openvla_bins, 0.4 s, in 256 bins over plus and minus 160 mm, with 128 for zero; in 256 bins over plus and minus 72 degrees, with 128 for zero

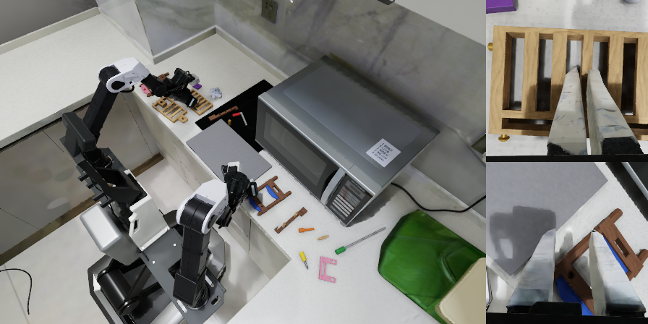R 19 73 1035, 34 -32 88, 92 -8 -39, 31. L -221 -288 1324, 46 2 89, 71 60 -38, 8. Camera 989, 0 -53 -85

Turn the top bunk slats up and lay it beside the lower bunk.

164 164 122 138 135 181 76 128 127 128 128 128 128 0
